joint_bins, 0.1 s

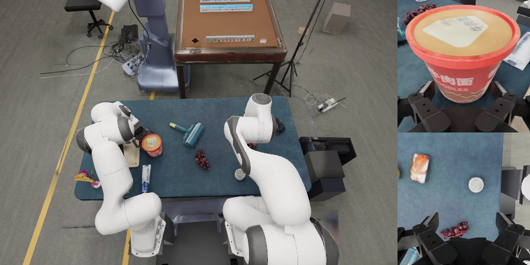R joints -1 -40 0 -154 1 112 45, 322 -254 306, -4 2 -100, -100 3 4, 85. L joints 19 48 -1 -96 -24 92 117, 467 286 29, -55 -61 -56, -74 67 -1, 85. Camera -154 -42 1238, 50 1 -86, -1 -100 -2

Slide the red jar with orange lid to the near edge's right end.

128 128 128 128 128 128 128 255 124 126 125 124 134 129 130 255
